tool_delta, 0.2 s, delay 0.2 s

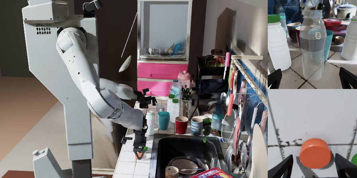R 34 940 1478, 0 100 1, 13 -1 99, 64. L 134 859 1999, 54 5 -84, -84 1 -54, 87. Camera 960, 0 34 94, 100 0 0

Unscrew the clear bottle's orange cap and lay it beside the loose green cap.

R503501435500501500501 L500500500500500500502
